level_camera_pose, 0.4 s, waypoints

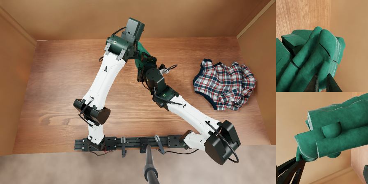R 16 615 367, -33 25 91, -19 93 -32, 95. L -37 578 431, 2 78 63, -2 -63 78, 9. Camera 894, -1 95 32, 100 1 0
R504654342467525591481593468095 L491644358502578563498437578009

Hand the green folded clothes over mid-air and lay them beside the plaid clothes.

R504655350472524593482594470095 L491644358502578563498437578000
